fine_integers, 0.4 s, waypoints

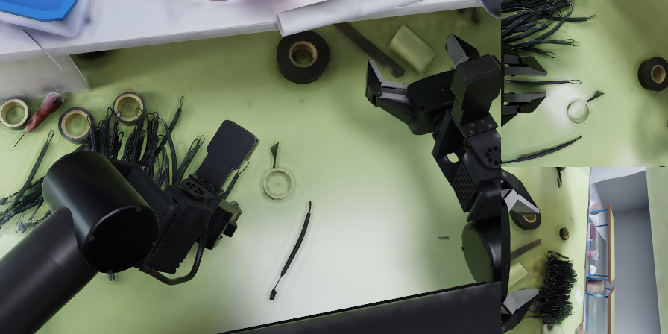R 460 -227 135, 95 15 -28, 15 -99 -2, 107. L 312 52 31, 24 -24 -94, -69 -72 1, 27. Camera 158 34 905, 22 -4 -97, -17 -98 0
46034,-22736,13458,-24316,-1639,-18114,10660,31192,5231,3096,27517,-11084,4850,2728

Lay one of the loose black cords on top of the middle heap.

46034,-22736,13458,-24316,-1639,-18114,10660,31523,5341,1690,27593,-11091,4828,0
